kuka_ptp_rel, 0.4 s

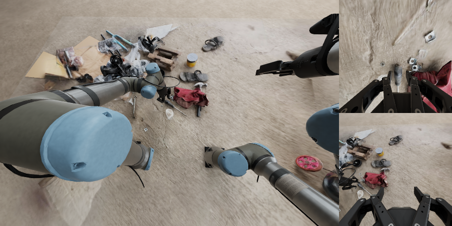R joints -72 -53 -110 -79 83 16, 370 -369 432, 49 0 -87, 0 -100 0, 87. L joints -96 -102 -122 -54 76 -61, 409 69 44, -14 -21 -97, 83 -55 0, 46. Camera 74 -1 760, 30 5 -95, 7 -100 -3

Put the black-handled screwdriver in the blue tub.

L: PTP_REL {A1 -0.55, A2 -1.80, A3 -0.98, A4 2.96, A5 -0.09, A6 -0.62}
L: GRIP(46.1)
